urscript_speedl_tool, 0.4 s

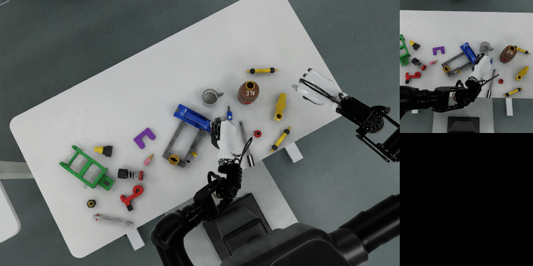R 323 1141 253, -34 93 -15, -73 -17 66, 24, tips -67 134 179, -67 174 195, -65 125 143, -84 131 131, -103 137 120. L 58 1305 164, -33 86 38, 54 -16 83, 29, tips 39 113 195, 41 175 210, 45 124 155, 66 127 146, 87 134 139. Camera 1395, 0 99 11, 100 0 0

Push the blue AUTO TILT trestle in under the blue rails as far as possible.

speedl(in_tool([0.000, 0.000, 0.000, 0.00, 0.00, 0.00]), a=5) # right
rq_move(172) # right
set_thumb([0.000, 0.000, 0.000]) # right
set_index([0.000, 0.000, 0.000]) # right
set_middle([0.000, 0.000, 0.000]) # right
set_ring([0.000, 0.000, 0.000]) # right
set_little([0.000, 0.000, 0.000]) # right
speedl(in_tool([0.002, 0.002, -0.004, 0.00, 0.00, 0.00]), a=5) # left
rq_move(158) # left
set_thumb([0.000, 0.000, 0.000]) # left
set_index([0.000, 0.000, 0.000]) # left
set_middle([0.000, 0.000, 0.000]) # left
set_ring([0.000, 0.000, 0.000]) # left
set_little([0.000, 0.000, 0.000]) # left
